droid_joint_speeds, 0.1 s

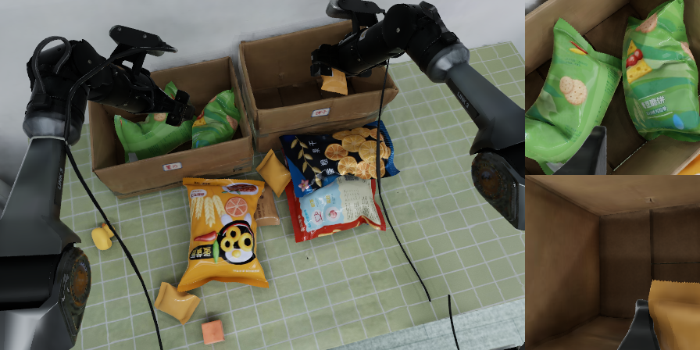R joints 9 136 -121 18 53 3, 571 -172 206, 41 30 -86, 1 -94 -33, 54. L joints -8 129 -121 -21 63 32, 529 142 249, 31 -36 -88, -60 -79 12, 98. Camera 95 62 839, 41 -9 -91, -21 -98 0

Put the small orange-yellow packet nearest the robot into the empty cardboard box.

[-0.01, 0.10, -0.09, 0.01, 0.00, 0.02, 0.49, 0.00, 0.00, 0.00, 0.00, 0.00, 0.00, 0.03]
